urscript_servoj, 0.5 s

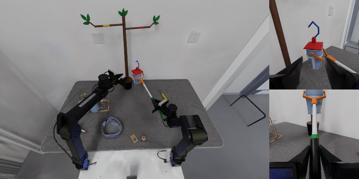R joints 1 90 27 60 -32 -3, 403 -209 167, 83 54 -11, 55 -84 0, 20. L joints -22 103 90 10 21 2, 505 31 358, 72 -68 -8, -69 -73 0, 47. Camera -125 -22 880, 68 -3 -73, -4 -100 1
servoj([0.0138, 1.5744, 0.4670, 1.0443, -0.5560, -0.0525]) # right
rq_move(201) # right
servoj([-0.3825, 1.7891, 1.5636, 0.1686, 0.3684, 0.0369]) # left
rq_move(129) # left

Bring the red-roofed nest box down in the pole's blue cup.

servoj([-0.1073, 1.5510, 0.3971, 0.8822, -0.7842, -0.2075]) # right
rq_move(255) # right
servoj([-0.4121, 1.7922, 1.4785, 0.0548, 0.3632, 0.1192]) # left
rq_move(138) # left
